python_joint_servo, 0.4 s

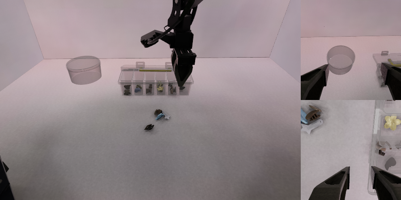R joints 30 29 9 -2 53 -59, 365 -71 80, -2 -1 -100, 100 4 -2, 26. L joints -5 -55 61 -5 19 0, 270 268 335, 90 -12 -42, -9 -99 10, 69. Camera -101 11 337, 81 1 -59, 1 -100 -1
right.servo_j([0.528, 0.499, 0.152, -0.029, 0.930, -1.029])
right.gripper.move(0.026)
left.servo_j([-0.087, -0.964, 1.058, -0.087, 0.335, -0.003])
left.gripper.move(0.069)

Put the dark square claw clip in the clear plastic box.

right.servo_j([0.651, 0.425, 0.263, -0.030, 0.880, -0.946])
right.gripper.move(0.030)
